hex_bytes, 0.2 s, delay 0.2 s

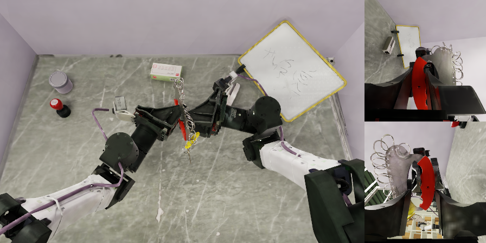R 6 541 242, -97 -5 23, -5 100 3, 51. L -15 547 274, 49 -2 87, 12 -99 -8, 27. Camera 746, -1 92 40, 100 1 0

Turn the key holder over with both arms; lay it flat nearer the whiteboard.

8818076FE7E882F7E56DD7F87FE7F580C7FE80DFFF
